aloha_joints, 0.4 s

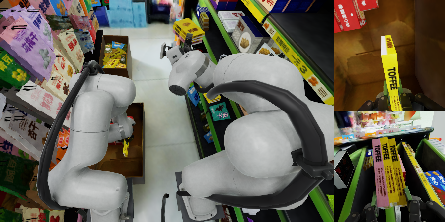R joints 13 -18 -7 -143 -140 137 57, 611 -230 908, 94 -34 0, 0 0 100, 48. L joints -13 53 1 -135 -26 177 22, 365 177 262, -17 2 -98, -11 -99 0, 18. Camera -103 11 1383, 53 -13 -84, -14 -99 6
[-0.224, 0.917, 0.012, -2.352, -0.458, 3.090, 0.378, 0.20, 0.233, -0.317, -0.127, -2.491, -2.438, 2.389, 0.996, 0.55]

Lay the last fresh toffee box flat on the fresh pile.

[-0.260, 0.682, 0.008, -2.383, -0.344, 2.885, 0.194, 0.00, 0.233, -0.317, -0.127, -2.491, -2.438, 2.389, 0.996, 0.12]
